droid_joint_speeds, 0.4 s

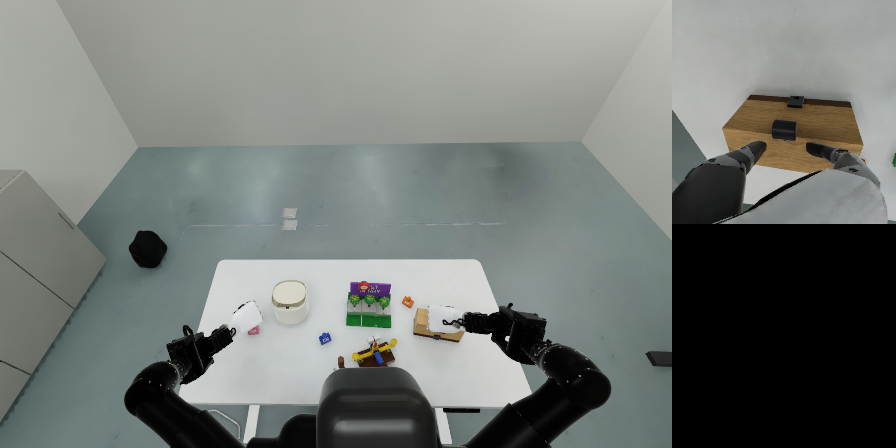R joints 123 -54 -62 91 -125 -23 22, 403 -315 92, 16 -24 -96, 24 95 -20, 36, tips -25 132 202, -32 183 214, -39 127 163, -60 130 156, -81 134 150. L joints -75 57 31 -75 131 27 4, 474 359 42, 30 20 -93, 57 -82 1, 0, tips 29 123 188, 30 160 196, 37 127 148, 58 132 141, 79 136 135. Camera -72 22 1126, 69 1 -73, -2 -100 -3

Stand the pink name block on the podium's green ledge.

[0.00, 0.00, 0.00, 0.00, 0.00, 0.00, 0.00, 0.57, 0.000, 0.000, 0.000, 0.000, 0.000, 0.000, 0.000, 0.000, 0.000, 0.000, 0.000, 0.000, 0.000, 0.000, 0.000, 0.04, -0.02, -0.01, -0.01, 0.03, -0.02, 0.07, 1.00, 0.000, 0.000, 0.000, 0.000, 0.000, 0.000, 0.000, 0.000, 0.000, 0.000, 0.000, 0.000, 0.000, 0.000, 0.000]
